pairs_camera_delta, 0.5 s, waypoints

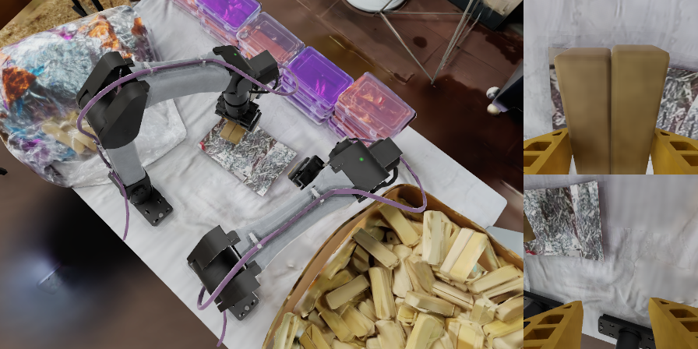R 98 22 716, -25 3 97, 72 67 16, 46. L -61 -143 884, -2 27 96, 88 47 -12, 51. Camera 893, 0 -26 -96

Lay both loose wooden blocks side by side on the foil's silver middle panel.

R: position x=+0 y=+0 z=+0 grip=+1 | L: position x=+34 y=+62 z=-35 rotation rx=+0.6 ry=+3.4 rz=+10.2 grip=-10
